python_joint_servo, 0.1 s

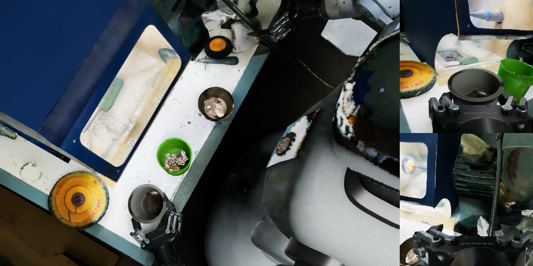R joints -112 76 71 136 20 -33 -39, 304 -314 202, 78 26 -57, 29 -96 -3, 103. L joints 100 -40 -16 -107 -37 -13 14, 309 162 56, 70 -61 -37, -59 -79 20, 80. Camera 150 200 1197, 12 -21 -97, -87 -49 0
right.servo_j([-1.949, 1.325, 1.231, 2.372, 0.348, -0.577, -0.676])
right.gripper.move(0.103)
left.servo_j([1.737, -0.704, -0.282, -1.874, -0.652, -0.229, 0.244])
left.gripper.move(0.080)

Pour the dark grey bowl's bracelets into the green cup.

left.servo_j([1.720, -0.730, -0.265, -1.849, -0.474, -0.267, 0.187])
left.gripper.move(0.039)
